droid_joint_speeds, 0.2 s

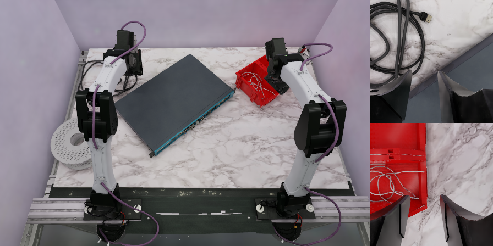R joints 6 110 96 -52 32 55, 445 -324 131, 38 -49 -78, -82 -58 -4, 46. L joints -6 127 111 -37 -5 -8, 549 264 95, 60 2 -80, 6 -100 2, 38. Camera -164 45 948, 48 0 -88, 0 -100 0

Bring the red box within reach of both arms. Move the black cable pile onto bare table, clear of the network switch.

[-0.07, 0.02, -0.13, 0.32, -0.22, -0.08, 0.47, 0.02, 0.16, 0.15, -0.14, 0.09, 0.08, 0.57]
